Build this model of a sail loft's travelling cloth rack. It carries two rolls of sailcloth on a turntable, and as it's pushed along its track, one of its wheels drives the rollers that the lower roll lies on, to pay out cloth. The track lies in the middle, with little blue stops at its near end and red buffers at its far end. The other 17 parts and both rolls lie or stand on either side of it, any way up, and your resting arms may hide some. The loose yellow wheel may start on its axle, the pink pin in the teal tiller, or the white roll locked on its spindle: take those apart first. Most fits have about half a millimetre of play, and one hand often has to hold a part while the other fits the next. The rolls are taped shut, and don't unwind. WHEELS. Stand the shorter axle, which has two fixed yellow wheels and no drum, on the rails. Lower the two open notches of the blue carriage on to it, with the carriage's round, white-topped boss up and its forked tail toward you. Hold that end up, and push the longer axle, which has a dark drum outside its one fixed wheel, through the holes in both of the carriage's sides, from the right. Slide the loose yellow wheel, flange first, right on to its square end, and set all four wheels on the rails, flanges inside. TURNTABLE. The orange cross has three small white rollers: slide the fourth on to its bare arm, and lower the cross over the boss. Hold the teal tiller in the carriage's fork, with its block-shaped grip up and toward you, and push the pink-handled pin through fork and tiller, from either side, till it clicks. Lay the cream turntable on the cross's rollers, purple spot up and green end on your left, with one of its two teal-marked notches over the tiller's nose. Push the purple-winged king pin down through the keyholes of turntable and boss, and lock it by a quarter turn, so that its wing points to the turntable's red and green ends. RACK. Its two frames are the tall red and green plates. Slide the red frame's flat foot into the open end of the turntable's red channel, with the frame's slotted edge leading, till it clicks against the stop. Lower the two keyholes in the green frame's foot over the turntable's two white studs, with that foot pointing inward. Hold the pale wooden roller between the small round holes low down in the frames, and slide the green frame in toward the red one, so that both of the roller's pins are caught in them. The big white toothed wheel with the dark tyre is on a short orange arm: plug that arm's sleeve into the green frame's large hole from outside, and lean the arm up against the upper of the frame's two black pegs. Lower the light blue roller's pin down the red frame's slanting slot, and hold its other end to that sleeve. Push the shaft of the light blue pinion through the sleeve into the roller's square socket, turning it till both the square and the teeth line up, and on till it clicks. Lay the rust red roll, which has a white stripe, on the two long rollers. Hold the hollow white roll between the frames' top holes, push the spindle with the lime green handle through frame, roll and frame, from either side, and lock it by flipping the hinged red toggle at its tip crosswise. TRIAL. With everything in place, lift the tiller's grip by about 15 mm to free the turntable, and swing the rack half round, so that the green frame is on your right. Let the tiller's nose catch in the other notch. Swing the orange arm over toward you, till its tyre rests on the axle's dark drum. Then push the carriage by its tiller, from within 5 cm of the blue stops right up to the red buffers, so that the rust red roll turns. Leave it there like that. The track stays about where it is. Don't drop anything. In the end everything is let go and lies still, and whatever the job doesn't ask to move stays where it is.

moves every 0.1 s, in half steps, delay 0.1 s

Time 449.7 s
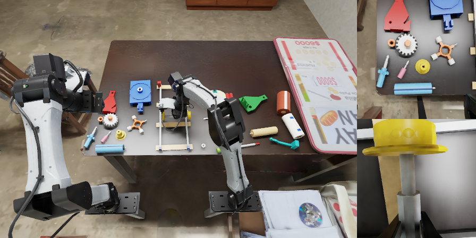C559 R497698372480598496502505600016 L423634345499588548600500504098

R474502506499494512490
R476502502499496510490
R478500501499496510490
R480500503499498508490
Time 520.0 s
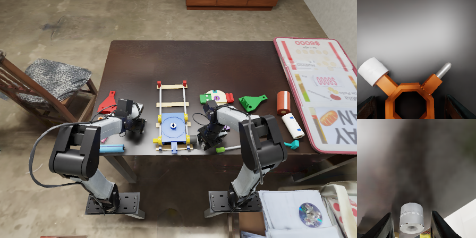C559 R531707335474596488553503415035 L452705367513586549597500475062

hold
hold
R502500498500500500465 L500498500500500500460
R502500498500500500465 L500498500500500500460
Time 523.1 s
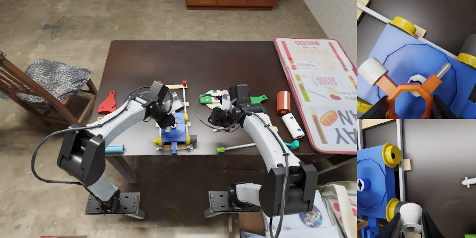C559 R537670353455579541589544512019 L496682356540588525553500415039

R511380543604438469490 L520482501503512492490
R509380542604440465490 L518478503503510492490
R508380538604442461490 L518480503503510492490
R487412543598440466490 L518480503503510492490
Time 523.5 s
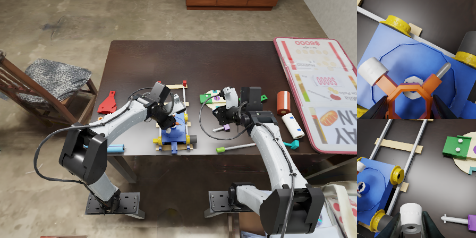C559 R540658357453566558586519548019 L496682356540588524551500414039

R467440548592438470490 L518480503503510492490
R437490548583434481490 L516480503503508492490
R419522549578430491490 L512484503502506494490
R406544530574428497490 L508490501
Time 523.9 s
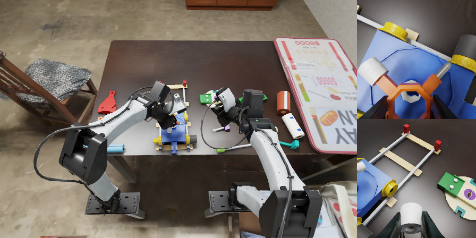C559 R535663361442555560570494572019 L498680356544587524548499412039

R401540512576426503490 L504496502
R407518488581428507490 L500500500
R414500475583432511490 L498504498
R428484467579440511490 L496504498
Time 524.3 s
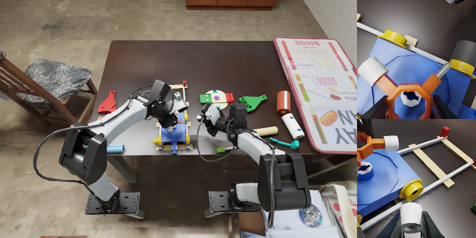C559 R522682357424545547545483588019 L499679356546586524547499412039

R439476462573446511490 L496504498
R454462471563458510490 L496504498
R467458478555466509490 L496504498
R475454490545476507490 L496502498
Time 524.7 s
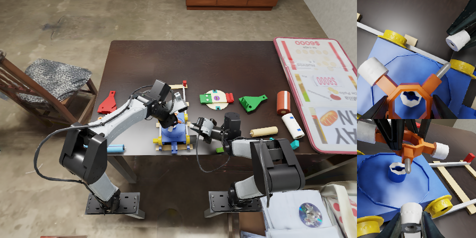C559 R515685351415534539529468590019 L499679356545586524547499412039

R484460495534482506490 L496502498
R488466499528486506490 L496502498
R490470499522488505490 L496502498
R490474499520490505490 L496502498
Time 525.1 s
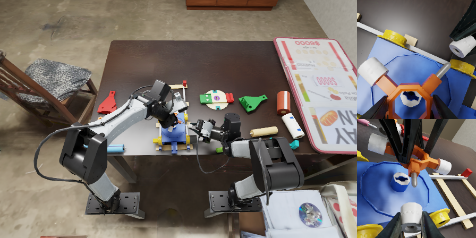C559 R514683350413530538526462589019 L499679356545586524547499412039

R492474499518492503490
R494476498516492503490
R496484498512494501490
R496488500508498501490
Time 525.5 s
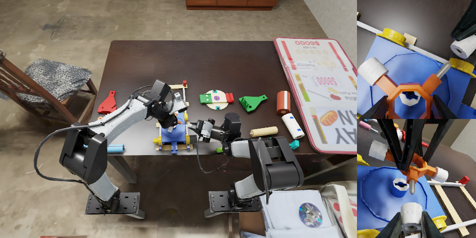C559 R513680350411527537523457587019 L499679356545586523547499412039

R498494502
hold
hold
hold
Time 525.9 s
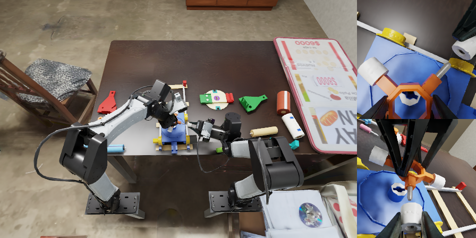C559 R513679350411525537523454586019 L499679356545586523547499412039

hold
R498504502498502498490
R494504502500504496490
R492504505500504496490
R492504506500506494490
R497504510500508496490
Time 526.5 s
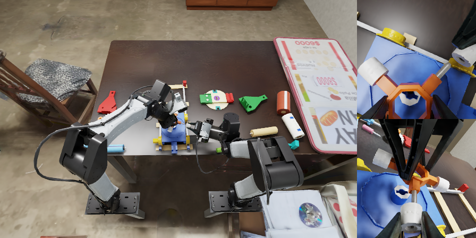C559 R511680349410526536521454586019 L499679356545586523547499412039

R497502512500508496490
R501502512498506498490
R503500512498506498490
R503500512498506498490
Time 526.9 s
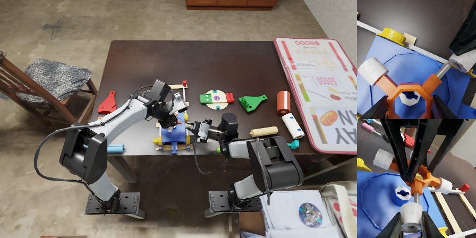C559 R510680349411527536521453586019 L499679356545586523547499412039

R505500512498506498490
R505500510498506498490
R503500510
R503500510
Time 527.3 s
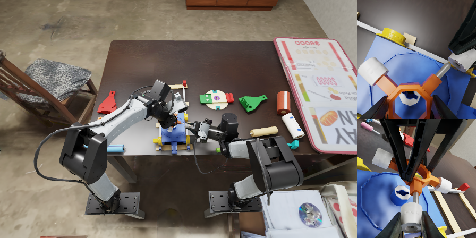C559 R510680350411527537522453586019 L499679356545586523547499412039

R503498508
R500498506
R500496504
R500494504
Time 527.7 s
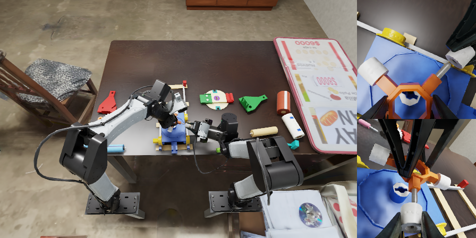C559 R511681350412528538523454586019 L499679356545586523547499412039

R498492504
R498492504
R500494502
R500496500
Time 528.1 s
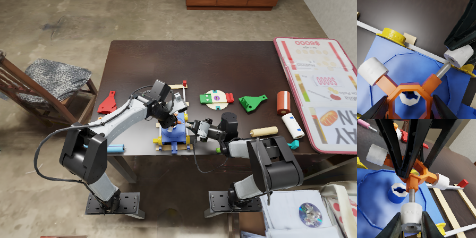C559 R511680351412528539523454586019 L499679356545586523547499412039

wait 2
R498498500
R496498500
R492498501
R490496501
R492496503
R496496504
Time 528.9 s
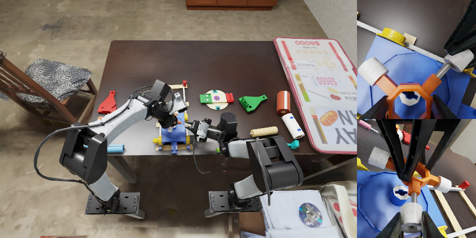C559 R510680350412528538522455586019 L499679356545586523547499412039

R500496506
R503496508
R500498506
R498500502
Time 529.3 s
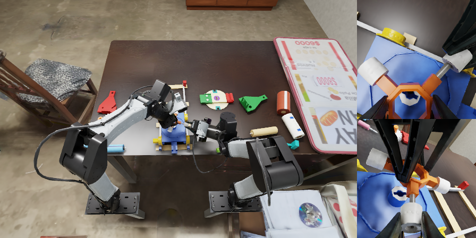C559 R509680351412528538523454586019 L499679356545586523547499412039

R494500502
R492500503
R486500505
R482498505
R480498507
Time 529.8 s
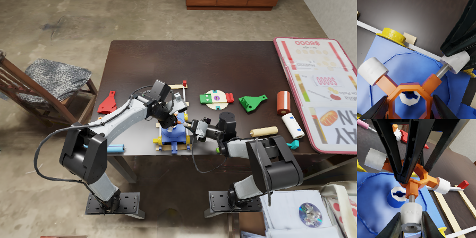C559 R509680351413529539523455586019 L499679356545586523547499412039

R478496505
R476494506502496504490
R480496505504494504490
R484494503504494504490
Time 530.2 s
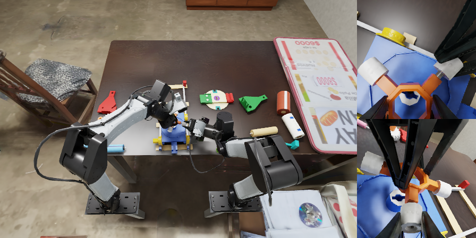C559 R506680352413530539524456586019 L498679356545586523547499412039

R488494503506494504490
R492496501504496504490
R492496501504496504490
R492494501506496504490
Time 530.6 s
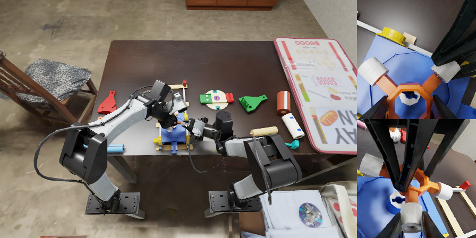C559 R506680352413530539524456586019 L498679356545586523547499412039

R492494501506496504490
R494494500504496504490
R496494498
R498494498
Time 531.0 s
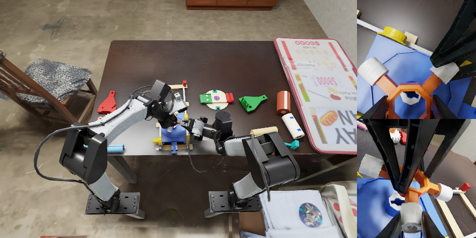C559 R505680352412528539524455586019 L498679356544587523548499412039

R498494498 L504498498
R498494498 L504498498
R498494498
R498494498
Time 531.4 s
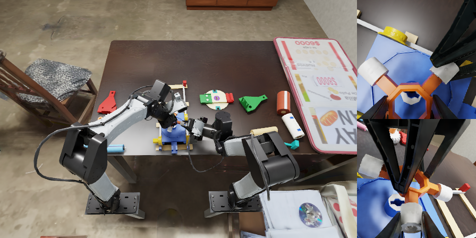C559 R505680353412528539524455586019 L498679356544587523548499412039

R498496498
R498496498
R498496498
R498496498
R498496498
R500498498500500500526
R500500500500500500526
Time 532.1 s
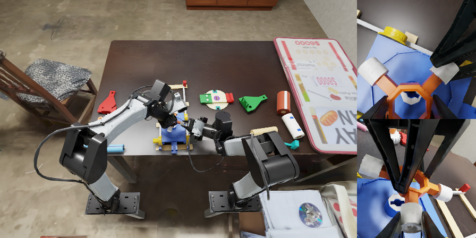C559 R505680352412528538523454586021 L498679356544587523548499412039

R500502500500500500522
R506512506496506496500
R510522507492510495500
R511526509490512493500
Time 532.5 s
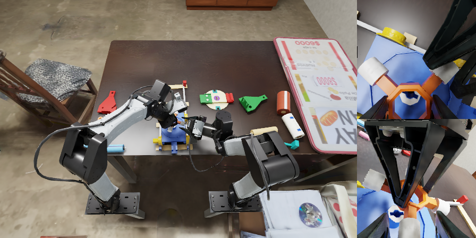C559 R504677351409523535520451585043 L498679356545586523547499412039

R526524504488514493500
R538522502488514493500
R538522500488514493500
R540520491490512493500
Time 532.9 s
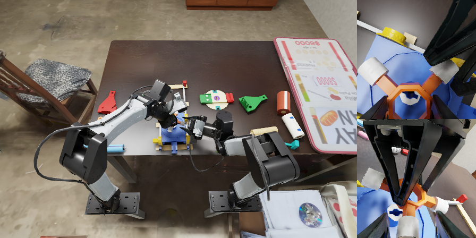C559 R506676352410523537523451584043 L498679356545586523547499412039

R537522482490508493500
R537526476488506493500
R535528476488504493500
R527532476488504493500
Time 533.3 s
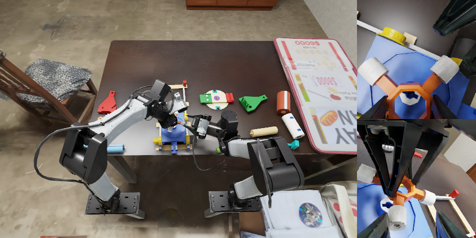C559 R510674352411523539524450583043 L498679356545586523547499412039

R526532474486502493500
R526532474486502493500
R528530474488504493500
R523532477488504493500
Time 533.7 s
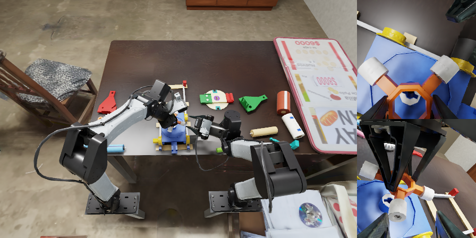C559 R512674351411523539524451584043 L498679356545586523547499412039

R517534477488504493500
R513536481488504495500
R513536481488504495500
R513534483488504495500
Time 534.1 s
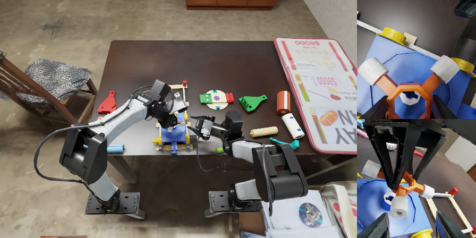C559 R512674350411524538523451584043 L498679356545586523547499412039

R513532485490504495500
R511526487490504495500
R507518492494504496500
R504508498
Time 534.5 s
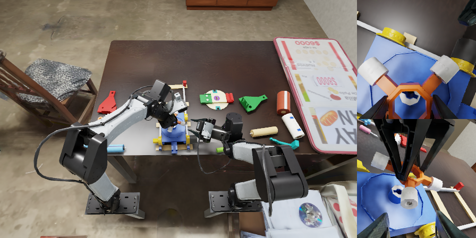C559 R514677348411527538523454586043 L498679356545586523547499412039

R504506502
R504502504
R502502504
R502500504
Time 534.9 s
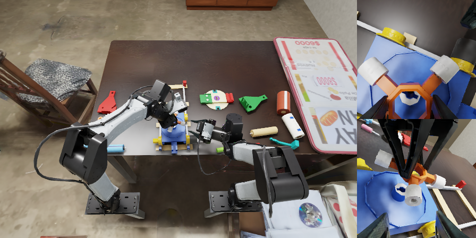C559 R514678348412527538523455586043 L498679356545586523547499412039

hold
hold
hold
L500510500
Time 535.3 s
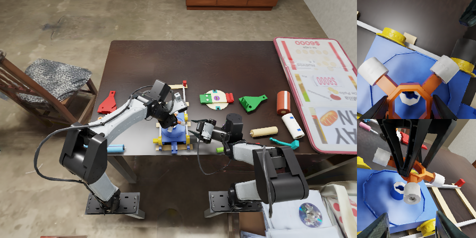C559 R514678348412528539524455586043 L498679356545586523547499412039

L500518500
L498526500
L496534496
L494540494
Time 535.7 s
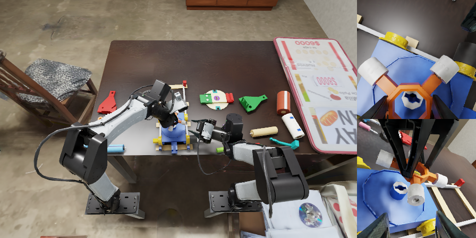C559 R514678348412528539524454586043 L499680357546585525547500412039

L494538494496498502490
L494538494
L494542494
L494538494
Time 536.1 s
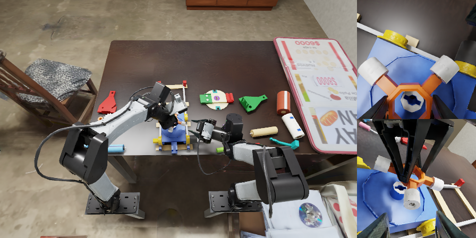C559 R514678348412528539524454586043 L499682357546585525547501412039

L494534494
L494532494496498504490
L494532492494498504490
L492532493494498504490
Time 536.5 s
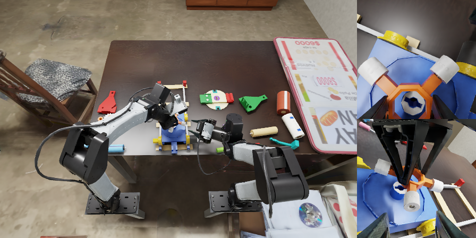C559 R514678348412528539524454586043 L499683357547584526547501412039

L492530493494498504490
L494526492494498504490
L494518496494498504490
L498510500
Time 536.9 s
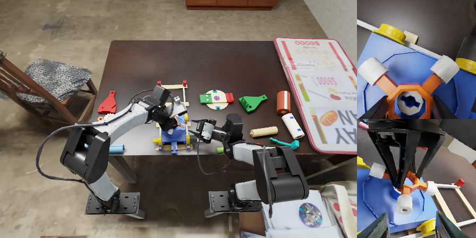C559 R514678348412528539524454586043 L499686356546586524547500412039

L498502500
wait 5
L500504500
L500508500
L500514500
L500520500
L500526500
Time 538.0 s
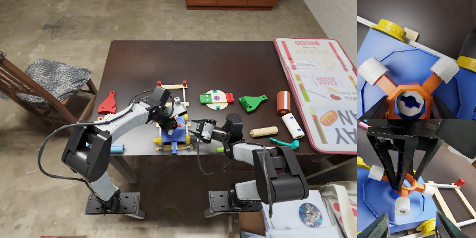C559 R514678348412528539524454586043 L498687356545586524548499412039

L500528500
L502526500
L502522502
L500524500
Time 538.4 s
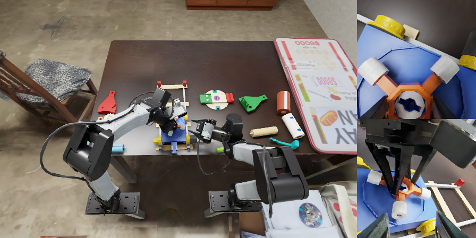C559 R514678348412528539524454586043 L498690356545586524548499412039

L500520500
L502516500
L502512500
L500510500
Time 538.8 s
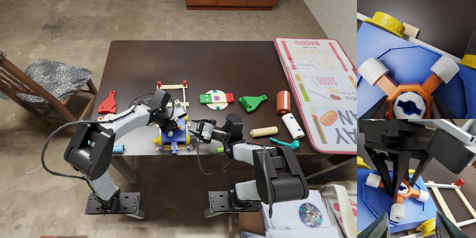C559 R514678348412528539524454586043 L498691356545586524548499412039

L500510498
L500510498
L500508500
L502504500
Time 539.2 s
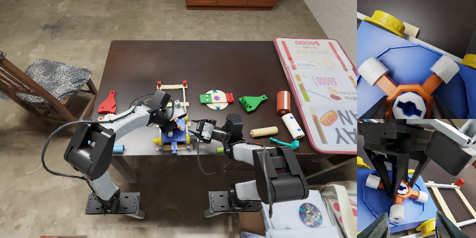C559 R514678348412528539524454586043 L498692356545586524548500412039

hold
hold
hold
R507490514494504500500 L500502498500500500526
R514482527488510501500 L500502498500500500526
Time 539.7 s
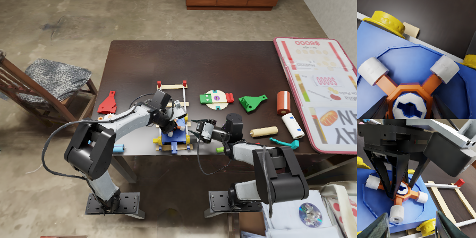C559 R514678348412528539524454586043 L498692356545586524548500412040

R536460556472524504500 L500502498500500500523
R555438583458536507500
R578444595444550510500
R590470588431556512500
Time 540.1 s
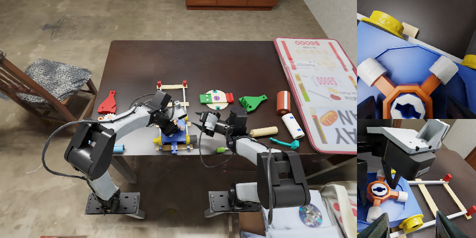C559 R521667359417528549536461585043 L499692356545586524548500412064

R603514576417564517500 L490486499
R613536573413568520500 L482474499
R621550566411572524500 L474458494
R626556562413574526500 L469444488
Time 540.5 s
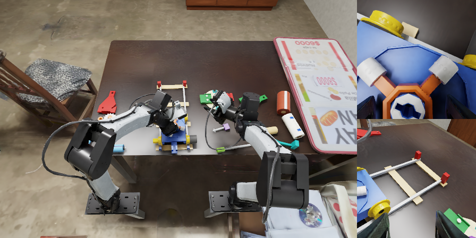C559 R537666372432540562564491576043 L498693355545586523548499412064

R631552548418574527500 L455426493502496496500
R633548540422576529500 L446414499504496494500
R636548527426578529500 L420404507505494488500
R635548517428578531500 L404400508505494482500
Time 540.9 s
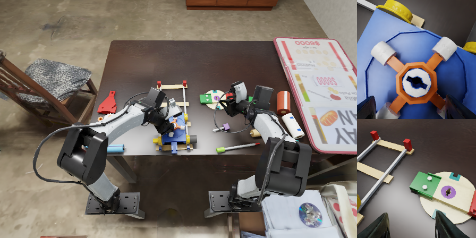C559 R558671380450554568586521546043 L490686356543586526552499415064

R636548503428580531500 L388390503509492477500
R638548493430582533500 L383382495510492473500
R637548479432582532500 L384378477514492471500
R634548467434584532500 L386378465518494471500
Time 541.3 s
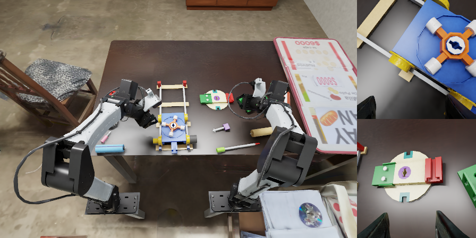C559 R580674382469567567591541502043 L468673360547581536563497423064

R631548453436584532500 L395376451522494471500
R629546444438586532500 L404378438524494472500
R624544432438586532500 L428390434525496476500
R621542422438588532500 L448402435525500478500
